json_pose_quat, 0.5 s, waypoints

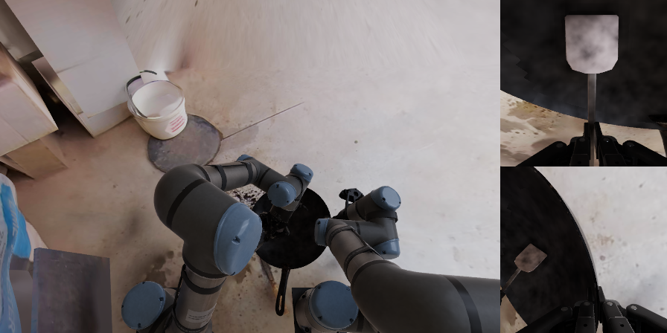R 275 -321 134, 6 32 -95, -17 -93 -33, 7. L 262 -94 94, -43 36 -83, -64 -77 0, 8. Camera -116 -47 1144, 56 2 -83, 0 -100 -2
{"right": {"position": [0.275, -0.321, 0.134], "rotation": [0.164, -0.982, 0.088, -0.014], "gripper": 0.007}, "left": {"position": [0.262, -0.094, 0.094], "rotation": [0.102, -0.899, 0.324, 0.278], "gripper": 0.008}}

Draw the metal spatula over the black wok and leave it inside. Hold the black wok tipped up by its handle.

{"right": {"gripper": 0.000}, "left": {"position": [0.262, -0.094, 0.102], "rotation": [0.101, -0.899, 0.324, 0.276], "gripper": 0.000}}
